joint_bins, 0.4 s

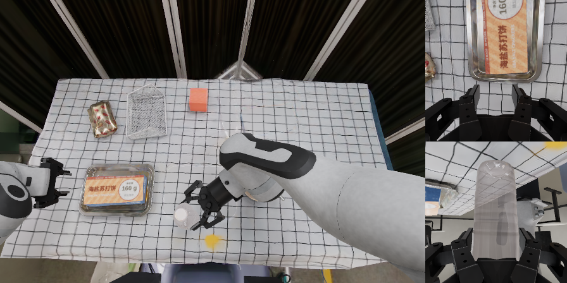R joints -36 20 53 -143 51 116 -11, 287 42 135, -54 73 -41, -82 -58 4, 60. L joints 41 -13 -14 -157 -25 148 93, 371 425 150, 17 -10 -98, -98 -2 -17, 46. Camera 246 -22 855, 37 0 -93, 3 -100 1

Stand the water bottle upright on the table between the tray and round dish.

131 137 125 129 124 136 127 63 128 128 128 128 128 128 128 138
